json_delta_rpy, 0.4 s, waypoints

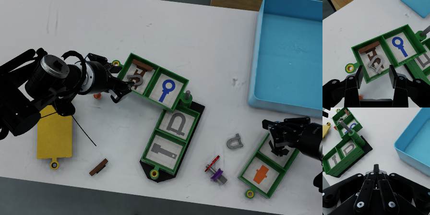R 387 -240 148, 35 61 -71, 58 -74 -35, 0. L 472 128 141, 35 -45 -82, -72 -69 6, 52. Camera 174 -2 1019, 25 3 -97, 11 -99 0

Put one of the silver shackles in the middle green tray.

{"right": {"position": {"x": -0.2, "y": 0.1, "z": -0.3}, "rotation": {"roll": 0.0, "pitch": 0.0, "yaw": -0.1}}, "left": {"position": {"x": 15.9, "y": -26.0, "z": -8.5}, "rotation": {"roll": 6.0, "pitch": 0.4, "yaw": -12.9}}}
